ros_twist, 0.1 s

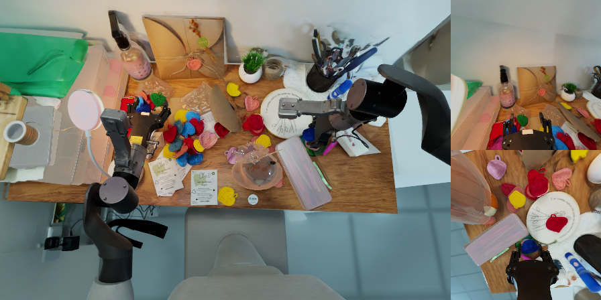R 386 -216 61, 3 14 -99, 98 -20 0, 46. L 467 220 121, 95 -15 -29, -16 -99 0, 71. Camera 193 29 756, 22 0 -98, -4 -100 -1

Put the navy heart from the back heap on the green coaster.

right_twist: {linear: {x: -0.022, y: -0.049, z: -0.026}, angular: {x: 0.00, y: 0.00, z: 0.00}}
right_gripper: {position: 0.039}
left_twist: {linear: {x: 0.000, y: 0.000, z: 0.000}, angular: {x: 0.00, y: 0.00, z: 0.00}}
left_gripper: {position: 0.071}
